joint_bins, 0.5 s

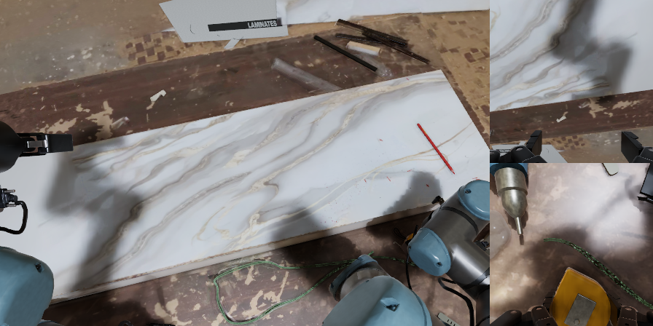R joints 37 -110 155 -134 -94 -73, 228 -421 22, -7 -3 -100, -34 94 0, 61. L joints 72 -126 112 -104 -82 -15, 377 360 422, 49 -2 -87, 2 100 0, 88. Camera 76 25 934, 42 -1 -91, -7 -100 -2

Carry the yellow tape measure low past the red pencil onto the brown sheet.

127 125 126 134 129 127 255 128 128 128 128 128 128 255
